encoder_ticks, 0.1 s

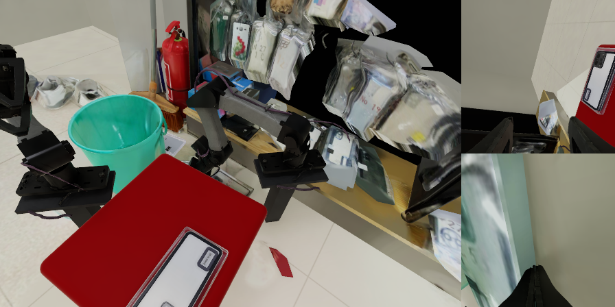R joints 48 176 62 56 -15 71, 212 -4 13, 15 56 -81, -25 -77 -58, 0. L joints -143 8 46 -47 1 74, -125 219 640, -80 -58 -15, -5 32 -95, 40. Camera -415 2 861, 65 -18 -74, -18 -98 9
2600,4049,2759,2688,1879,2851,0,424,2140,2570,1517,2061,2885,40

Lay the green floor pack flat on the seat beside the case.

2596,4049,2739,2751,1872,2853,0,424,2140,2570,1517,2061,2885,40
